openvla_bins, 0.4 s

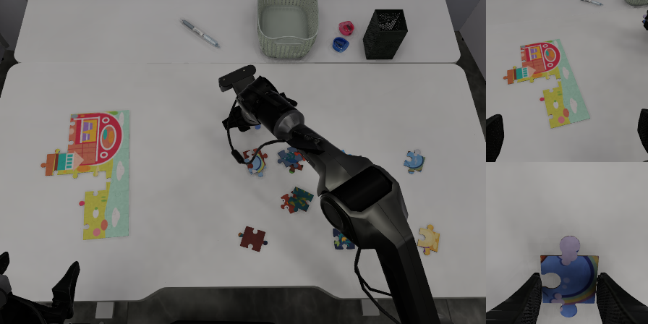R 23 -107 934, -2 1 100, 91 -42 3, 40. L -304 155 604, 8 -54 84, 99 12 -2, 100. Camera 863, 2 -42 -91

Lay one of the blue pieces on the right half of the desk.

129 93 171 156 122 188 93 128 128 128 128 128 128 255
